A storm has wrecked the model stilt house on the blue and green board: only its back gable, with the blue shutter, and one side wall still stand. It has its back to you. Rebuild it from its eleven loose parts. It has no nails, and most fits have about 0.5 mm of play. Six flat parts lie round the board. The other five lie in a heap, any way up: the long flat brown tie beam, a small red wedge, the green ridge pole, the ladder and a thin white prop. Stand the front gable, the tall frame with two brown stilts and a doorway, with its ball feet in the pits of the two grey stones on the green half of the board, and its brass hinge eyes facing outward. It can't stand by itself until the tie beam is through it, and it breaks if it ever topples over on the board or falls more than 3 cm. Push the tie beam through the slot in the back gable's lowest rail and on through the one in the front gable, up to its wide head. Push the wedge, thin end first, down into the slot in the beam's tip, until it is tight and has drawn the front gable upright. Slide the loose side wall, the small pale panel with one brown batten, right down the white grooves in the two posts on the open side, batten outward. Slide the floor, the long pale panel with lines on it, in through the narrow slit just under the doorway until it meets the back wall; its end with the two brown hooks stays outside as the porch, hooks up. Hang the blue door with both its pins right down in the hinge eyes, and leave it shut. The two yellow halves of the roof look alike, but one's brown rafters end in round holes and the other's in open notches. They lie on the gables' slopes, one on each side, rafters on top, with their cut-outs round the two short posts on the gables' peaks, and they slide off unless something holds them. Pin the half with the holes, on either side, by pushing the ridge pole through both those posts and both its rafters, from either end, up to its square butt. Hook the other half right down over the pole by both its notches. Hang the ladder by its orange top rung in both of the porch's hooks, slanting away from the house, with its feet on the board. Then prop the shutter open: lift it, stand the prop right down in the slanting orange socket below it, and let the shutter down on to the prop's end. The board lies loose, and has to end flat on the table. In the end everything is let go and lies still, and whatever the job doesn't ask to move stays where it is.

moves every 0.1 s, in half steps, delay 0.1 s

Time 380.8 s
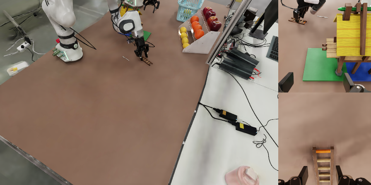C555 R529714487532590469572499570052e436571521 L537675600469565431409500541089e506547708

R510514501
R510510499
R510506499
R508504499
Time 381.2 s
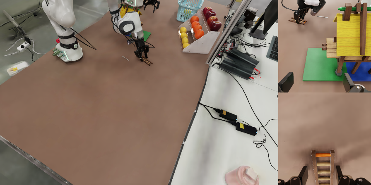C555 R529715487532590469572499570052e437572521 L537675600469565431409500541089e506547708

R508502501
R508500501
R508500501
R508500501
R508500501
R506500500
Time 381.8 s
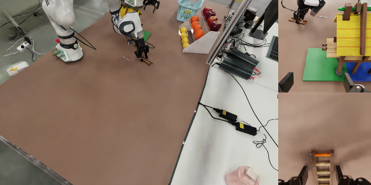C555 R530715487532589469571499570052e437572522 L537675600469565431409500541089e506547708

hold
hold
hold
R498500500500500500472
